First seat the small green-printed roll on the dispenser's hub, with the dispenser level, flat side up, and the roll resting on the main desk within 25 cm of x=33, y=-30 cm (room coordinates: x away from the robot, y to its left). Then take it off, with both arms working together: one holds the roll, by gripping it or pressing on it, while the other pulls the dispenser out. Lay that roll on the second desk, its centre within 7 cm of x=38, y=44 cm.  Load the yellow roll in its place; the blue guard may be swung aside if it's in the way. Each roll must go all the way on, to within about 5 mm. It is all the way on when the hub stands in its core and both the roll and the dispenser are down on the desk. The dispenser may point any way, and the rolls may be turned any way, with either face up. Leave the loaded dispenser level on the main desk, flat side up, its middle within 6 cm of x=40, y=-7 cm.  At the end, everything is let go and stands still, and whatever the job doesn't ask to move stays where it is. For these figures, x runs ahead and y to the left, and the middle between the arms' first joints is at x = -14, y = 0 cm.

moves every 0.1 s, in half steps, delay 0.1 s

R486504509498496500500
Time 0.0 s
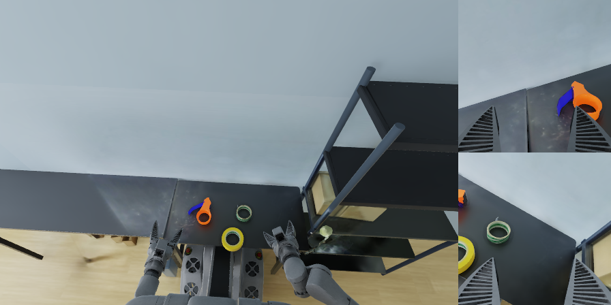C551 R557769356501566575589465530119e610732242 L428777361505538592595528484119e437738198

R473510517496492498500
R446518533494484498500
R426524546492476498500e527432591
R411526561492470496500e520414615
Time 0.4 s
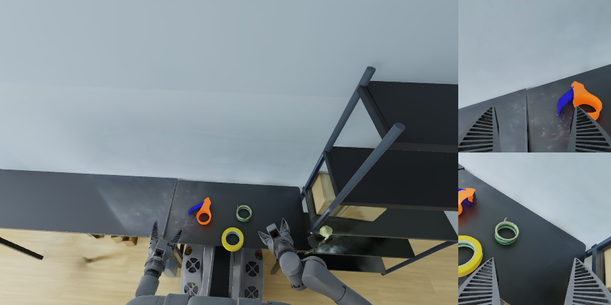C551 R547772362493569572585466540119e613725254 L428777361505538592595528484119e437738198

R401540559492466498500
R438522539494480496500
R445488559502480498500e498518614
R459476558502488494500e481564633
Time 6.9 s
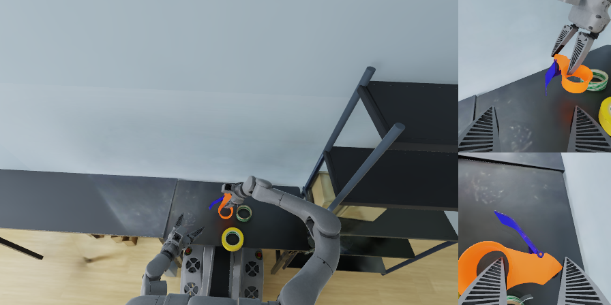C551 R500798409462589527514476596092e588716328 L458791374535550579586516452119e416765227

R617494512508500494490 L603534561490532497500
R582496506504500496490 L603534561488532497500
R554492505 L603534561488532495500
R524490507 L591528555490528495500
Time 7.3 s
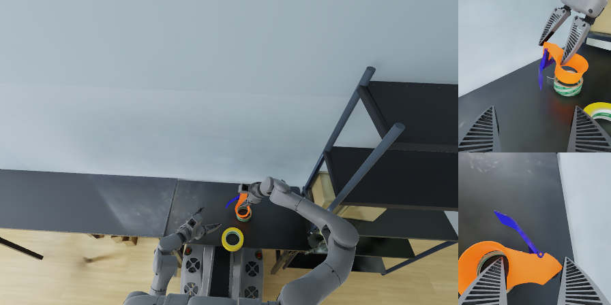C551 R521798411466589531512472595092e598715319 L483801385556556561571506430119e411775259

R510494505 L581526550490524497500
R504494504 L556516537494518496500
R502494504 L535508526498512498500
R502494504 L517502513
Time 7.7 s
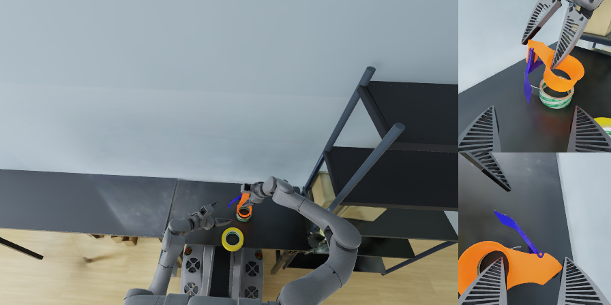C551 R522798411466589531512472595092e599715317 L496806392565558550561500421119e411776276

R500496504 L508498504
hold
hold
hold
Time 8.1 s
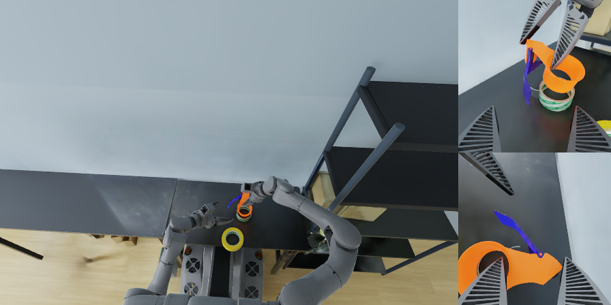C551 R522797411466589531512472595092e599715317 L496806393565557550560500420119e411776278

hold
R498506504506500500490
R499512510508500500490
R500524504
R502530502
R502526498
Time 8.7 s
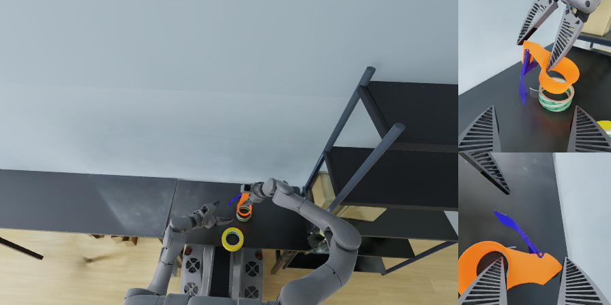C551 R522799413466587534512468594092e600716317 L497806393565557549560500420119e411776278

R498520494
R497516490
R495516486496500500490
R497518488492500500490
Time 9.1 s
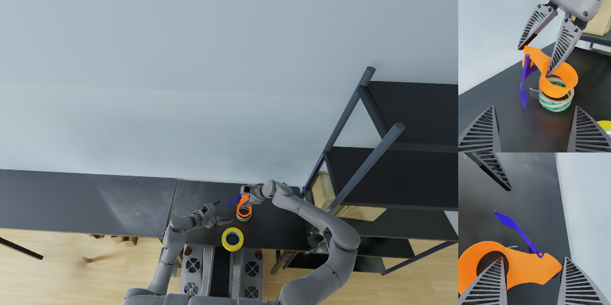C551 R522802413466587534512468594092e599717317 L497806393565557549560500420119e411776278

R499520488488500503490
R497522490482500505490
R498526494480500505490
R496526500482500507490
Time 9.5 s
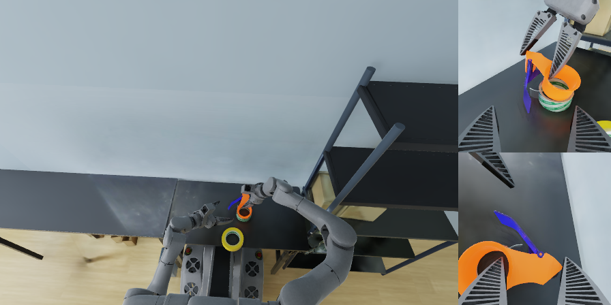C551 R522805412464590526512477596092e597718319 L497806393565557549560500420119e411776278

R494524498482500507490
R496528496486500505490
R496530496492500504490
R500522498496508504490
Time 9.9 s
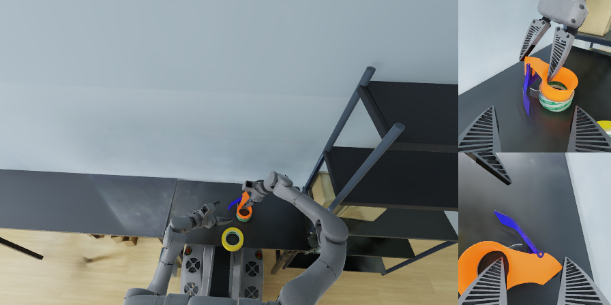C551 R522810413461590518513486598092e593720323 L497806393565557549560500420119e411776278

R502512500496516502490
R511504509498534502490
R515502517500546502490
R523508511498550500490
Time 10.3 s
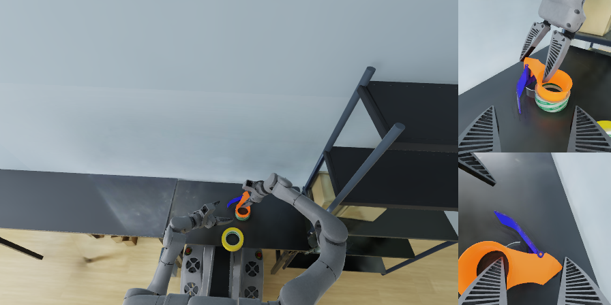C551 R524810416464590526534487593092e592722322 L497806393565557549560500420119e411776278

R522510509498554500490 Le492496504
R522512503496554500490e480550497 Le490496505
R522518495496552498490e468558500 L494502504
R513530483494550498490
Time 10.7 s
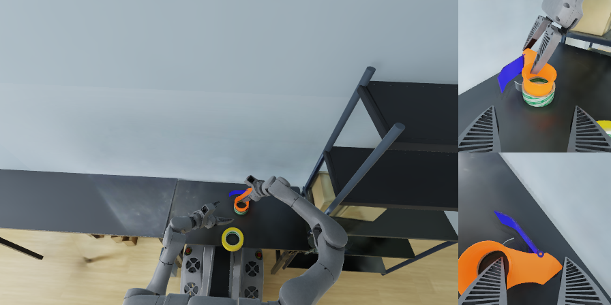C551 R528807421474589538565486575092e590727322 L497806393566557549560500420119e410776279

R509528484494546500490
R505526484494532500490
R503528480494520498490e490510501
R499522488500508500490e516492493 L512504507
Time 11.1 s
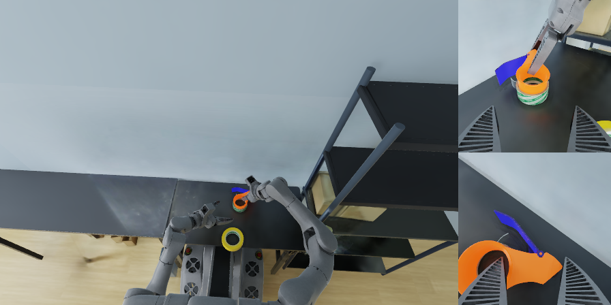C551 R529812419486590541584489553092e583737322 L497806393565557549560500420119e411776280

R508508508508504500490 L525508517
R506508506508502500490 L544512532
R502516496504500502490 L556514545
R504514496504500500490e521490487 L546508542
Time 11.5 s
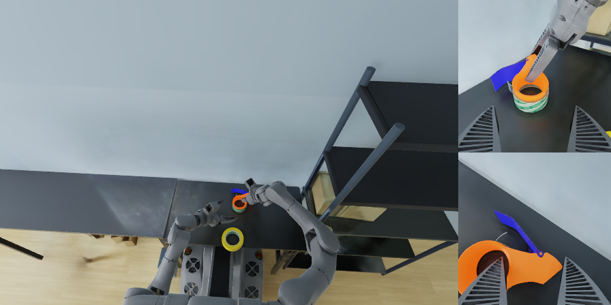C551 R530813421487588546585486551092e585737320 L503808397566558549560500420119e414776283

R502514494e522486491 L532504530500498500500
L515500517
R504502498 L504500508
R502502496 L498502504
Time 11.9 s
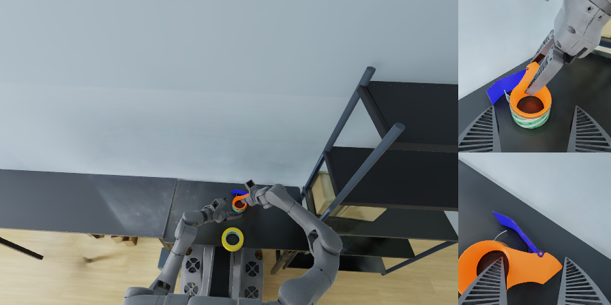C551 R530814420487587547585485551092e588735319 L509809402566558549560499420119e418776288

R502502496
hold
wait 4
L506510508500496500500
L515520513500490500500
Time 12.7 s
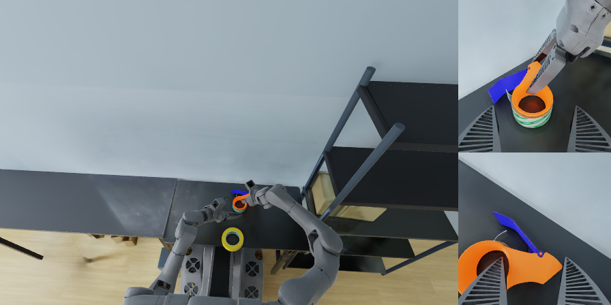C551 R531814420487587547585485551092e588735319 L509810402565558550561500421119e420776288

L529532521500484498500
L537544524500480498500
L535540518500484498500
L529530513500488498500
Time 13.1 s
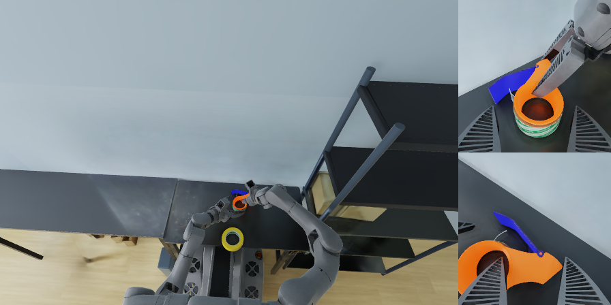C551 R531814420487587547585485551092e588735319 L514816408558557558570500429119e428777286

L520524509500494498500
L518520505
L508510504498500500495
L504500502500500500495
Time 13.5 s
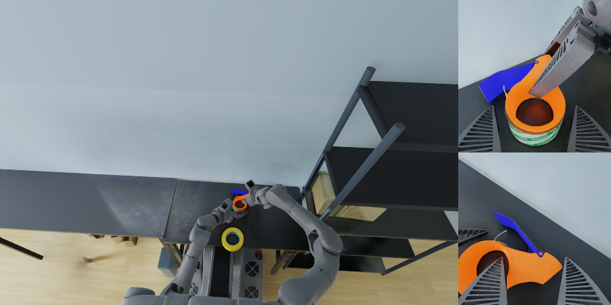C551 R531814420487587547585485551092e588735319 L517821410556557560573500432116e433777285

L502498500500500498492
L502500498500500498492
L502500498500500500492
L504502496498500500492
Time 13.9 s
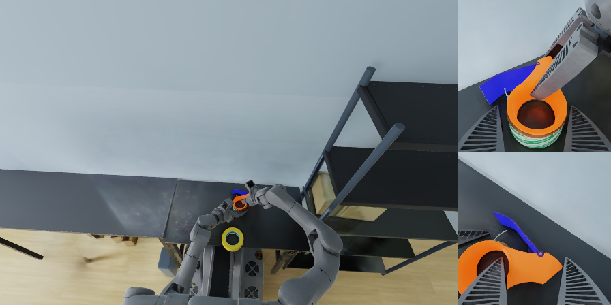C551 R531814420487587547585485551092e588735319 L517821410556557560573500432104e433777286

L502502496498500500492
L500500500500500500492
L500498500500500500492
L500498500500500500492
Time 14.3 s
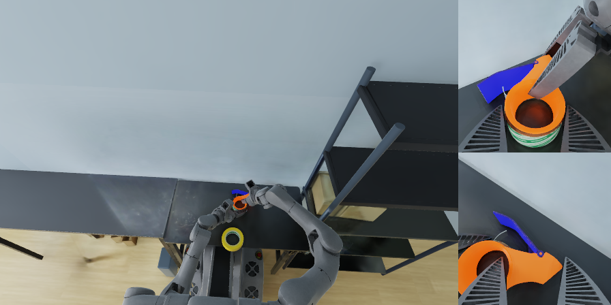C551 R531814420487587547585485551092e588735319 L517821410556557560573500432095e433777286

L500498500500500500495
L500500500500500500495
L500500500500500500506
hold
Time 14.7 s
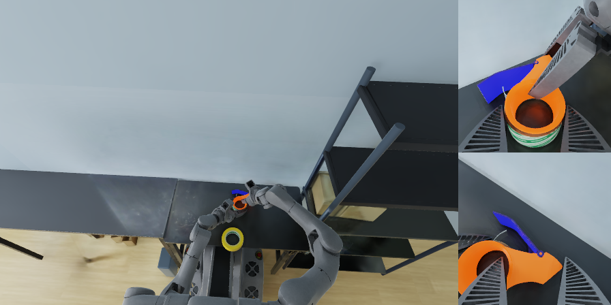C551 R531814420487587547585485551092e588735319 L517821410556558560573500432095e433777286

hold
hold
R500498500496500504490
R500496502492500506490
R502488502490498507490
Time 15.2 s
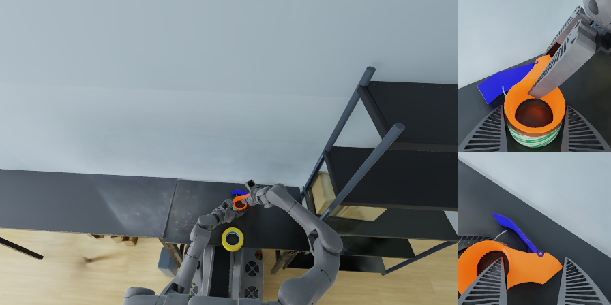C551 R531814420485588545585489551092e588734320 L517821410556558560573500432095e433777286

R500478504490498505490
R498464504494500502490e501462520
R496454504e509460516
R496432506504500500490 L496500504e488500505
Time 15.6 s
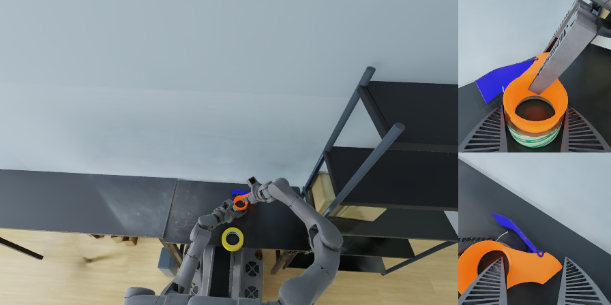C551 R531810419483590540585493551092e588729323 L518821409556558559573499431095e433777286

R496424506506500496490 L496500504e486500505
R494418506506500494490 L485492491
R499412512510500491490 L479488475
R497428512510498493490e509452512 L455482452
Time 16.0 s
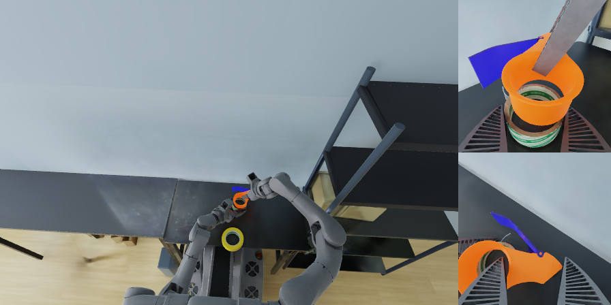C551 R531797418487590541585488551092e589723325 L516818409556557560573500432095e429778284

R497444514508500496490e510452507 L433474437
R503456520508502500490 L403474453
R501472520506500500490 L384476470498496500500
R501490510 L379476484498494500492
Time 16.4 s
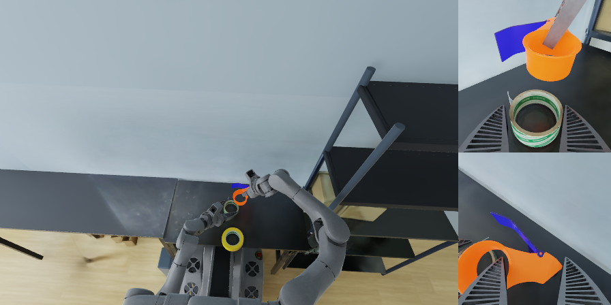C551 R530791418489589543584486552092e590717326 L496811402554557562575500434089e420778276

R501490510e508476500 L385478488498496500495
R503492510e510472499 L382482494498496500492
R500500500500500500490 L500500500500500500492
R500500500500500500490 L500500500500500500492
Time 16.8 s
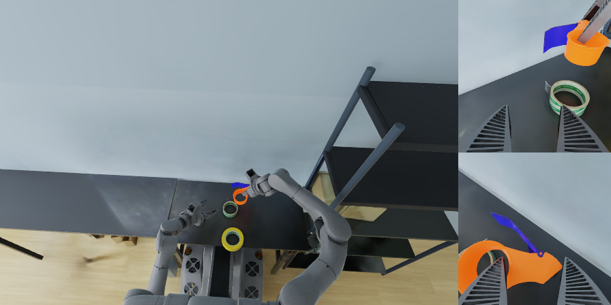C551 R530790419489589544584485552091e591715326 L477808401552557563577500436077e411776271

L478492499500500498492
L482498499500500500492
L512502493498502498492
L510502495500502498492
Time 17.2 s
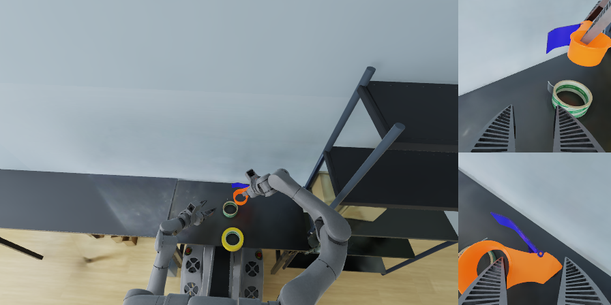C551 R530790419489589544584485552091e591715326 L474807402551557564578501437063e411776271

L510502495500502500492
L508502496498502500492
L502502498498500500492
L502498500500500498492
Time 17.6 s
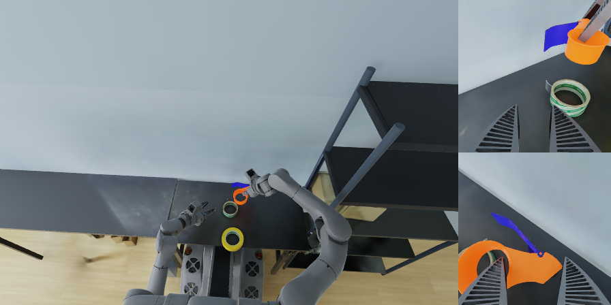C551 R530790419489589544584485552091e591714326 L475808401552557563577500437049e410776271

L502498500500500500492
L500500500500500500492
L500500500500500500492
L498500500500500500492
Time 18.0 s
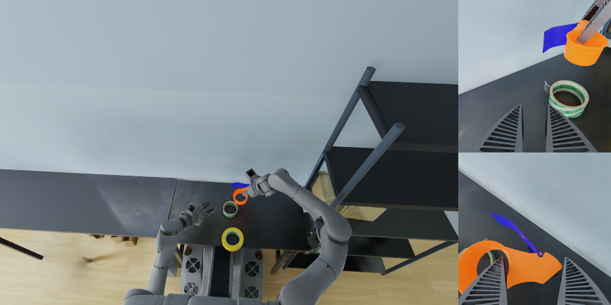C551 R530790419489589544584485552091e591714326 L476807401552557563577500436035e410776271

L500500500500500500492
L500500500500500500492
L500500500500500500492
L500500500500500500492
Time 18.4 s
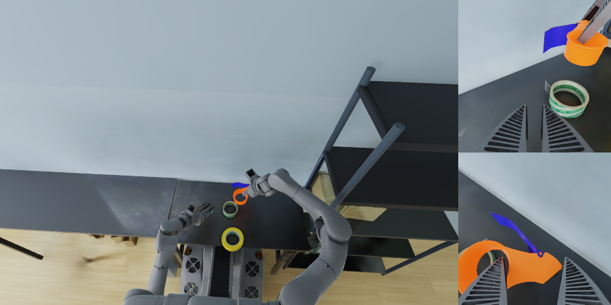C551 R530790419489589544584485552091e591714326 L476807401552557563577500436022e410776271

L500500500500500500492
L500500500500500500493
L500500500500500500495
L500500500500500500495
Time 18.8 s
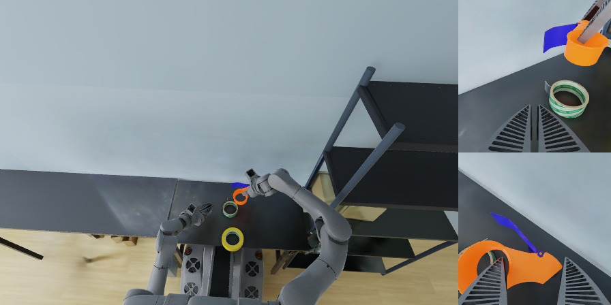C551 R530790419489589544584485552091e591714326 L476807401552557563577500436006e410776271

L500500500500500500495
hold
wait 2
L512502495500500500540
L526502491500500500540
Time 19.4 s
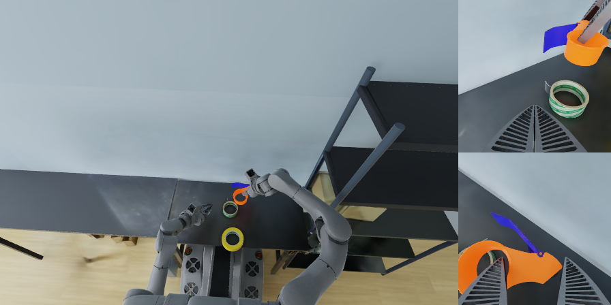C551 R530790419489589544584485552091e591714326 L477807401552557563577500436014e411776271

L535502484500500500540
L537504482500500500540
L539506482500500500540
L539506482498500500540
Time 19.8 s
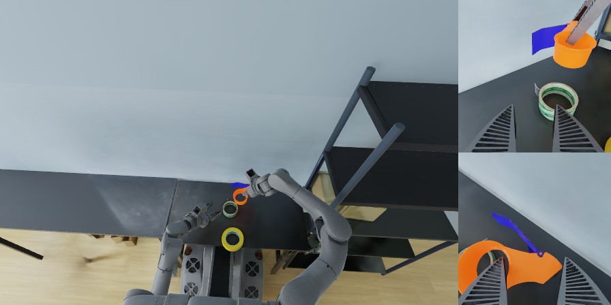C551 R530790419489589544584485552091e591714326 L485808398553557563577500436078e414777270

L539504482498500500540
L539504484500500500528
L540512492500500500512
L540518498
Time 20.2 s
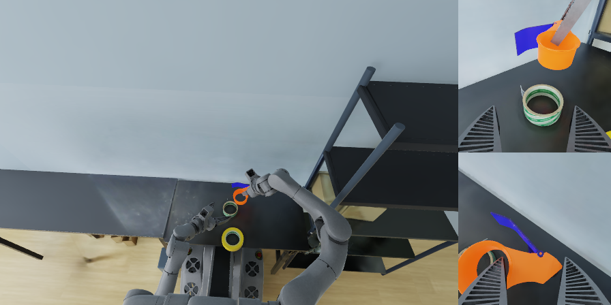C551 R530790419489589544584485552091e591714326 L493809395553557563576500435119e419778270

L537534516e538506506
L534546530e539504514
L532540530
L526530529
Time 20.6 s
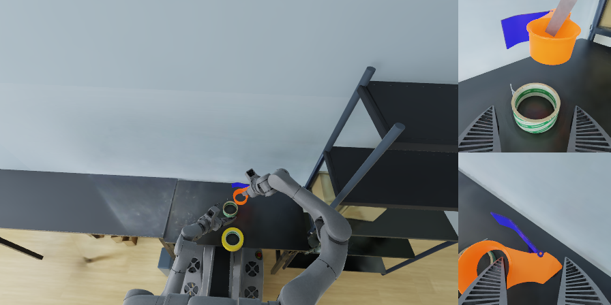C551 R530790419489589544584485552091e591714326 L499818399552558563577500436119e424779271

L521520521
L517514515
L512506507500500500495
L508500504500500500495
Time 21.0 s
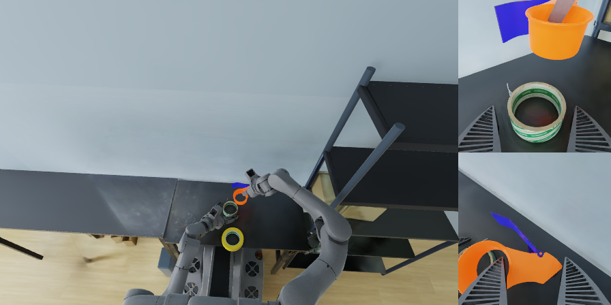C551 R530790419489589544584485552091e591714326 L502821402553558563577500436118e426779273

L504498502500500500492
L500500502500500500492
L500500500500500500492
L500500500500500500492
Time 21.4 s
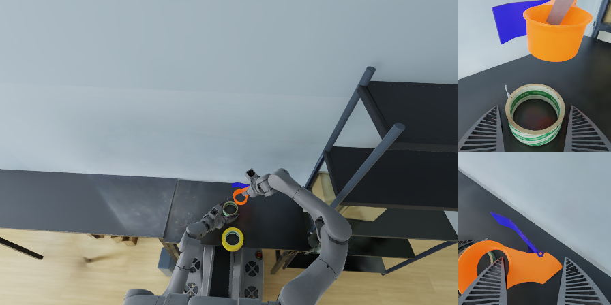C551 R530790419489589544584485552091e591714326 L503821402553557563576500436105e426779273

L500500500500500500492
L500500500500500500492
L500500500500500500492
L500500500500500500492
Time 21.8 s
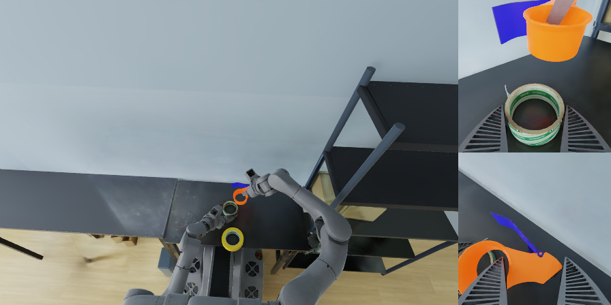C551 R530790419489589544584485552091e591714326 L503821402553557563576500436092e426779273

L500500500500500500492
L500500500500500500495
L500500500500500500506
hold
